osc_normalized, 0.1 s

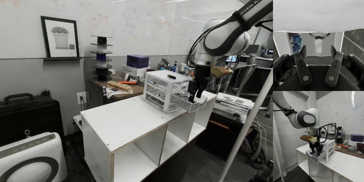R 550 -93 97, -1 0 -100, -1 -100 0, 65. Camera 272 529 359, 71 -60 -38, -62 -78 8

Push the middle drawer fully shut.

[-0.043, 0.010, 0.069, -0.006, -0.025, 0.002, -0.44]
